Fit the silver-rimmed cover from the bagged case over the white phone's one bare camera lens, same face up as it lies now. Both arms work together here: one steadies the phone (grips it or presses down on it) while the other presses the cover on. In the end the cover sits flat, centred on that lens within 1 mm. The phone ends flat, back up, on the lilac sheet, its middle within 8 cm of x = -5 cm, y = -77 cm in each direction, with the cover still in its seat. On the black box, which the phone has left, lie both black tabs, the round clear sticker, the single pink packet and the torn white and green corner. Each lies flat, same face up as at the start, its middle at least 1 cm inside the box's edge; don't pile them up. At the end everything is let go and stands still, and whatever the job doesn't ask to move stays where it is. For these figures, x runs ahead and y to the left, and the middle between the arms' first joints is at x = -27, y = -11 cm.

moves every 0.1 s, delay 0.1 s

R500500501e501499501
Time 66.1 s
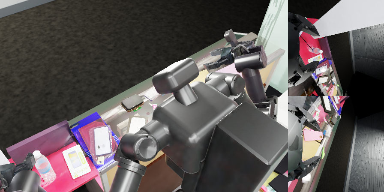C548 R578738523428557539547499588103e632749437 L388710363484559579598496522103e461720300

R502499502501498497500e506495503
R503497504502496494500e512488506
R505496506502495491500e518481510
R505495508503493488500e522475514
R503494510504491486500e524469518
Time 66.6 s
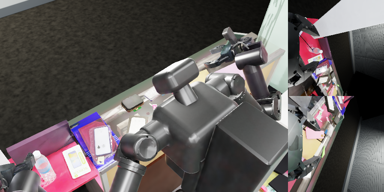C548 R579737526432564536540491591103e638742442 L388710363484559579598496522103e461720300

R500493511504489485500e525463522
R496492512504486483500e524457527
R491492513504484482500e521452533
R483493513503482482500e516449537
R475495511503480482500e509447542
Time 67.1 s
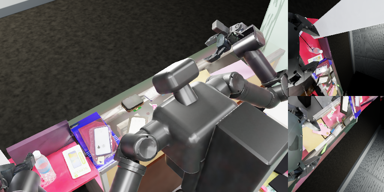C548 R575732532444579526511476596103e646723455 L388710363484559579598496522103e461720300

R467498508503477482500e501447545
R458502504502475483500e492449548
R451507499500474484500e483452551
R444512492498472486500e473457552
R438518484497471488500e465463551
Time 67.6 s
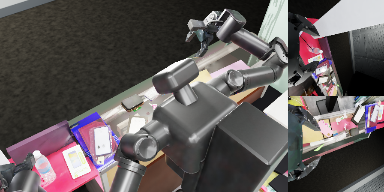C548 R552733532460591508461476589103e641700478 L388710363484559579598496522103e461720300

R435524476496471490500e458471549
R434529466494471492500e451480547
R435532457492471493500e446488543
R438533449491472495500e442496538
R441533441489473497500e441504533
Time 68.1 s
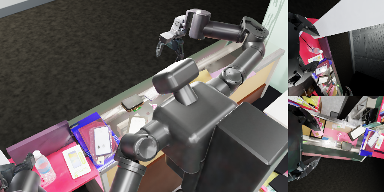C548 R519746514475595482420490560103e618690500 L388710363484559579598496522103e461720300

R447532436488475498500e442510526
R453529434488477499500e444515520
R460525433488479500500e448518514
R466520435488481501500e453519509
R473516439488483501500e458519505
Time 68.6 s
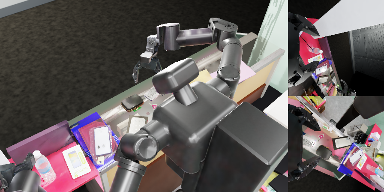C548 R497758481488589456403499525103e593695510 L388710363484559579598496522103e461720300

R479512447489487501500e465518502
R484509457491490501500e472515500
R489505469494493501500e480511499
R494503481496496501500e488507499
R497501492e495504500
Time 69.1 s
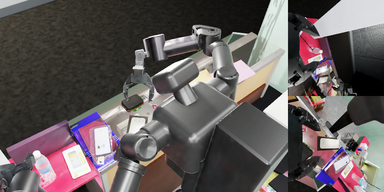C548 R490762462494582443400499509103e580702511 L388710363484559579598496522103e461720300

R499501498
hold
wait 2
R498512490496500500500e498510499
R496538466485501501500e497532495
R498557444477503502500e498550490
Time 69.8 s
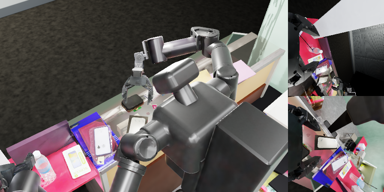C548 R488767457492576436400497509103e578706510 L388710363484559579598496522103e461720300

R505552448480504500500e502545489
R507526472489502498500e502523493
R503507492497501499500
hold
hold
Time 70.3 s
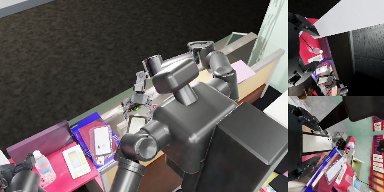C548 R489780444489564424401499513103e578718507 L388710363484559579598496522103e460720300

hold
hold
L500500506499501501500e497498501
L500500524497505502500e490494504
L503500549494512504500e479487508
L509502572491517507500e469480513
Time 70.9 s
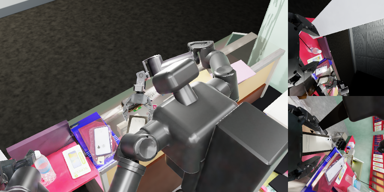C548 R489780444489564424401499513103e578718507 L388710372488561578599500515103e456716302

L518507588489521509500e463474518
L532514598487525510500e459468524
L547523600486527510500e457462530
L562533594484528510500e459457536
L573545580482528510500e462453541
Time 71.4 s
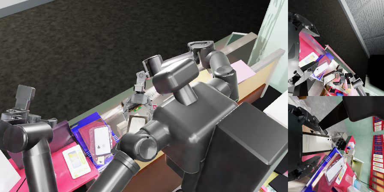C548 R489780444489564424401499513103e578718507 L405719418506576564595514474103e438701314

L579556560481527509500e468450544
L580566536480525507500e475452546
L575571513479521506500e482453546
L562565493480517507500e489454545
L550558478482515507500e495458541
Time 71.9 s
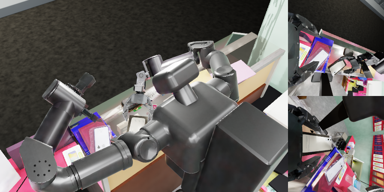C548 R489780444489564424401499513103e578718507 L441750435515594532576510436103e426679335

L538551468483512507500e499464536
L525540466486508506500e502471530
L516528471489505505500e503479523
L508516481493503503500e502487514
L502506492497502501500e501494506
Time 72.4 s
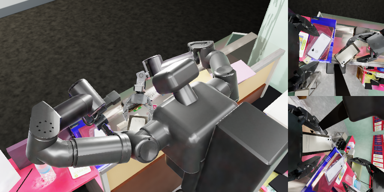C548 R489780444489564424401499513103e578718507 L454768422510599509567501426103e426666348

L501502497
hold
hold
hold
R500501501 L499503497500496500460
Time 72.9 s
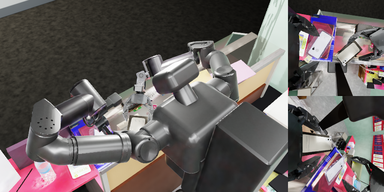C548 R489780444489564424401499513103e578718507 L454768421510599509566500425103e426665349

R500503501 L498506495500492500460
R500503501 L497507493500491500460
R501503501 L498505495500494500460
R500503501 L498505495500495500460
R500503501 L498505495499494500469
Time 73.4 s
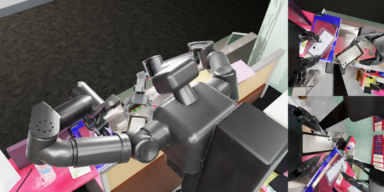C548 R489781444489564424401499513103e578718507 L453770419508599511575501433044e425667347

R500503500 L498506494499494499482
R500502500 L497505495500494500493
R500502500499501500500 L498505495500495500500
R500502500 L499503497499497500500
R500502500 L499504498
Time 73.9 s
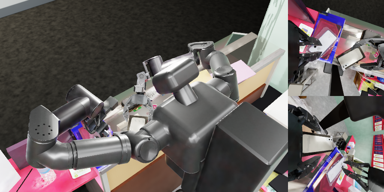C548 R489782444489564424401499514103e579719507 L452772417508599511580500440026e425669346

R500502500 L499504499
R500502500 L499505499
R500502500 L500505499
R499502501 L500504499
R499502501 L500503500
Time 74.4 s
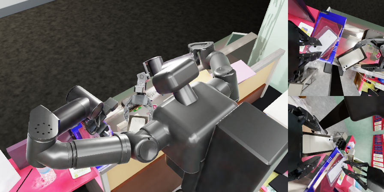C548 R489782445489564424401499514103e579719507 L452774417507599510580500440026e425669347

L500503500
R500501499 L500504500
R500501499500500500460 L500504500
R500501499500500500460 L499503500
R500500499500500500463 L499503500
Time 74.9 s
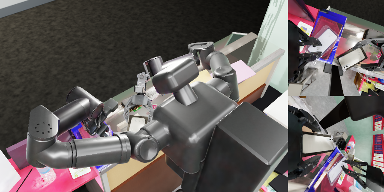C548 R489783445489564424401499514085e579719507 L452775417507599510580500440026e424670347

R500500499500500500478 L500503500
R500500500500500500489 L500504500
R500500500500500500489 L500504500
R500500500500500500489 L499503499
L499503499
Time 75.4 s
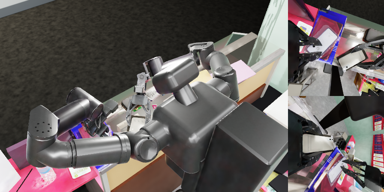C548 R489783445489564424401499514074e579719507 L452776417507599510580500440026e424670348

L500502499
L500502499
L500502499
L500502499
L500502499
L500502499
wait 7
L499500499
L499498499
L499498499500499500482
L499499500500499500482
L500500500500500500487
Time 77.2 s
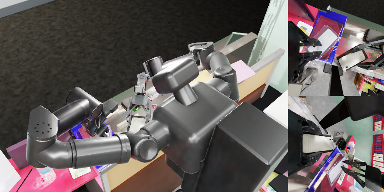C548 R489783445489564424401499514074e579719507 L452776417508599510581500441014e424670347

hold
L500500500500500500495
L500500500500500500495
L500494500500500500504
L500488500
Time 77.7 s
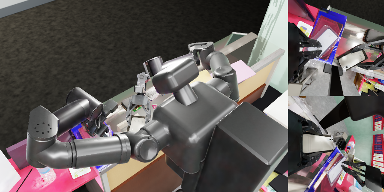C548 R489783445489564424401499514074e579719507 L452776416508599510581500441014e424670347

L499484501
L499485501
L499491502
L499497501
L500499500
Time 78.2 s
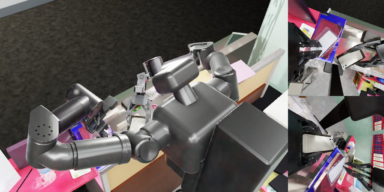C548 R489783445489564424401499514074e579719507 L452771417508599510581500441014e425668346

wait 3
L503500501e500500501
L510501506501501499500e500497507
L520504511502501498500e500493516
L529505515503501497500e500489525
L537506518503500497500e500488534
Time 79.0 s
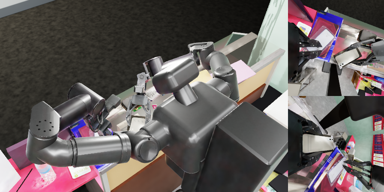C548 R489783445489564424401499514074e579719507 L459771421510599514580500441014e425666352

L542507520502498497500e501488542
L546509519501496497500e503491548
L546510518501494497500e505494550
L544511514499493498500e507497551
L540512510498492500500e509501551
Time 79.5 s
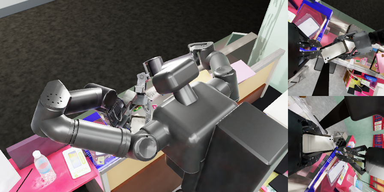C548 R489783445489564424401499514074e579719507 L481774431513597519586498450014e427662372

L535512506497491502500e510504548
L530512501496491502500e510507543
L524511499496493502500e510507536
L516509497496494503500e508507527
L510506497497497502500e505505517
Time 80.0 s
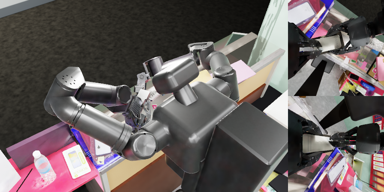C548 R489783445489564424401499514074e579719507 L493779433505599515593500464014e431663390

L505503499e502503507
hold
hold
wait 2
L500502500
L500503500
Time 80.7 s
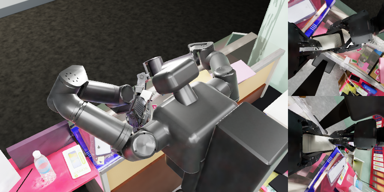C548 R489783445489564424401499514074e579719507 L495779432505599514593500464014e432664394

L500504500
L499504499
L499503499
L499503499
L500503500
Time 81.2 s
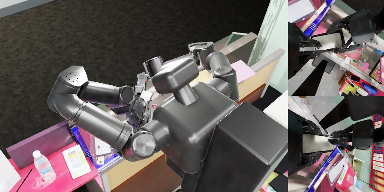C548 R489783445489564424401499514074e579719507 L495781432505599514593500464014e432665394

L500503500
L499503500
L499503500
L500503500
L500502501
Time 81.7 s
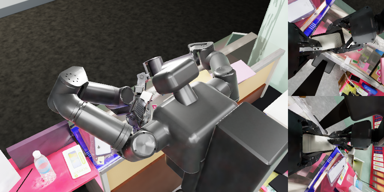C548 R489783445489564424401499514074e579719507 L495782433505599514593500464014e432666395

L500502501
L500502501
L500502501
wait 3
L500501500
L499500499
L499500499500499500514
L499500499500499500514
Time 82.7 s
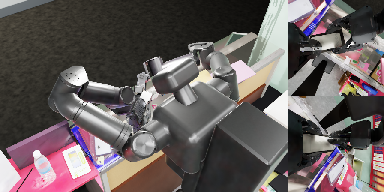C548 R489783445489564424401499514074e579719507 L495782433505599514593500464015e432666395

L500500499500500500511
hold
hold
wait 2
L500496500
L500492500
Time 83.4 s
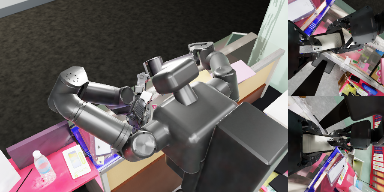C548 R489783445489564424401499514074e579719507 L495782432505599514594500465026e432665394

L500487501
L500485501
L499484502
L499484502
L499483502
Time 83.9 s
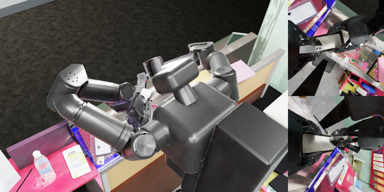C548 R489783445489564424401499514074e579719507 L495775432505599513594500465026e432661392

L500485502
L500491502
L500497502
hold
hold
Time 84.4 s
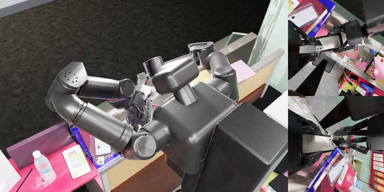C548 R489783445489564424401499514074e579719507 L495772433505599514593500465026e433659388

L498499500e499500497
L492499501501503499500e496499490
L482498502502506499500e493499481
L470498500501507499500e491499472
L460498496500507500500e489500465
L450498491499506502500e489501459
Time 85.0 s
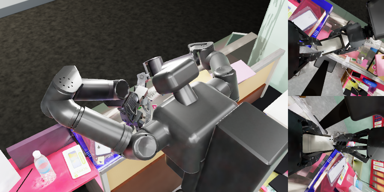C548 R489783445489564424401499514074e579719507 L485771431508599513588499453026e430659379

L443498485498505503500e490504456
L438499479496503504500e491506456
L438499475495500504500e493509458
L443498474494497504500e495510462
L451498475494496504500e497510469
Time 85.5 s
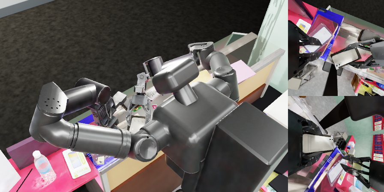C548 R489783445489564424401499514074e579719507 L455771419503600504585500448026e426662361

L463498480496496503500e498508477
L478499487498497502500e499505485
L491499495e500502494
L497499499
hold
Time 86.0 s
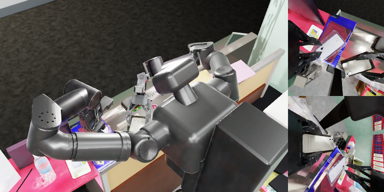C548 R489783445489564424401499514074e579719507 L445771413499600500587500451026e425664353

hold
hold
L500505500
L500509500
L501513500
L501515500
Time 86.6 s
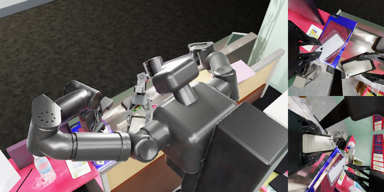C548 R489783445489564424401499514074e579719507 L445774413499600500587501451026e425665354

L501513499
L501510498
L500505500499500499481
L500502500499500499481
L499502501500500501485
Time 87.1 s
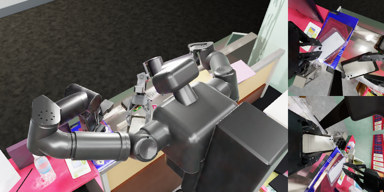C548 R489783445489564424401499514074e579719507 L446777413500600499587499451013e424667355

L498503500500500501494
L499503500500500500494
L499502500500500500494
R500494500 L499499500
R500488500 L499495500
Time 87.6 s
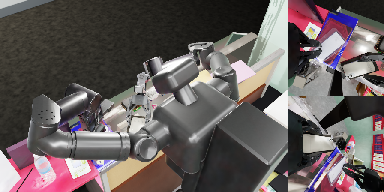C548 R489783445489564424401500514074e579719507 L445777413500600499587500451013e424666355

R500483500 L499492500
R499482501 L500490501
R499482501 L500490501
R499484500 L500491501
R499484500 L500491501
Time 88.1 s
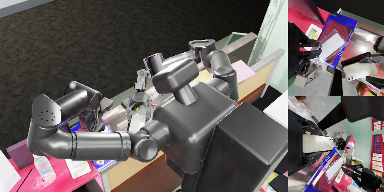C548 R489776444489564424401500514074e580716508 L445773413500600499587500451013e425665354

R499483500 L501490501
R499482501 L500490501
R499482501 L500490501
R499482501 L500490501
R499484500 L500490502
